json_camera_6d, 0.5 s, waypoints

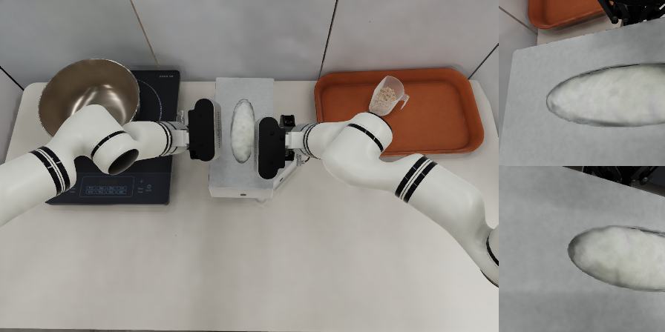R 61 -60 813, -26 -10 96, 0 -99 -10, 0. L -86 -63 815, 31 -10 95, 0 99 10, 0. Camera 858, -3 -37 -93
{"right": {"position": [0.061, -0.060, 0.813], "rotation": [-0.966, 0.029, -0.255, -0.004, -0.995, -0.101], "gripper": 0.000}, "left": {"position": [-0.086, -0.063, 0.815], "rotation": [0.951, 0.034, -0.307, -0.002, 0.995, 0.104], "gripper": 0.000}}

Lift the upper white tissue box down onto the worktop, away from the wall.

{"right": {"position": [0.057, -0.053, 0.805], "rotation": [-0.960, 0.034, -0.280, -0.003, -0.994, -0.110], "gripper": 0.000}, "left": {"position": [-0.067, -0.055, 0.807], "rotation": [0.943, 0.038, -0.330, -0.003, 0.994, 0.107], "gripper": 0.000}}
